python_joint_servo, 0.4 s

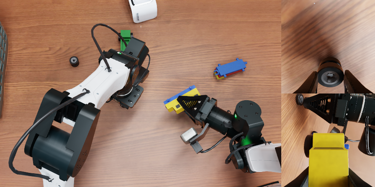R joints 12 90 9 63 -40 -109, 280 -76 118, 58 79 -21, 2 24 97, 31. L joints -26 115 75 -51 -1 6, 315 84 35, 0 0 -100, -56 -83 0, 27. Camera 24 60 916, 33 -3 -94, -4 -100 2
right.servo_j([0.205, 1.579, 0.149, 1.105, -0.704, -1.902])
right.gripper.move(0.031)
left.servo_j([-0.454, 2.002, 1.307, -0.884, -0.014, 0.102])
left.gripper.move(0.027)

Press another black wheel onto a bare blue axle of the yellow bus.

right.gripper.move(0.000)
left.servo_j([-0.527, 1.865, 1.488, -1.128, 0.083, 0.175])
left.gripper.move(0.024)
